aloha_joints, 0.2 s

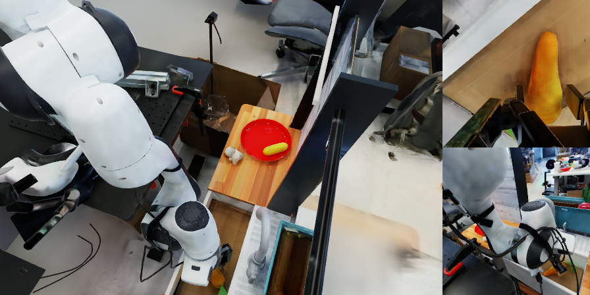R joints -29 80 -1 -85 -30 179 38, 563 -282 39, 18 -14 -97, 60 80 0, 51. Camera 625 -376 914, -20 50 -84, 93 37 0
[-0.498, 1.404, -0.024, -1.484, -0.527, 3.122, 0.664, 0.59]

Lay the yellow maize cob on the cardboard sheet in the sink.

[-0.498, 1.404, -0.024, -1.484, -0.527, 3.122, 0.664, 0.62]
